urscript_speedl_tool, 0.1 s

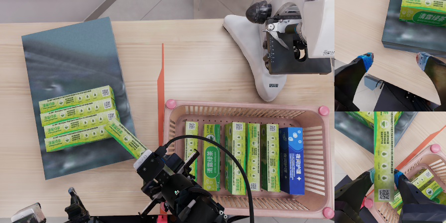R -33 549 -46, -47 80 37, 67 5 74, 27. L -269 588 -132, -30 69 65, 91 2 41, 80. Camera 714, 0 99 13, 100 0 0

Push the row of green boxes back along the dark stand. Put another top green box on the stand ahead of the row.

speedl(in_tool([0.044, -0.043, 0.039, 0.32, 0.00, -0.52]), a=5) # right
rq_move(255) # right
speedl(in_tool([0.012, -0.006, 0.000, 0.00, 0.07, 0.01]), a=5) # left
rq_move(35) # left
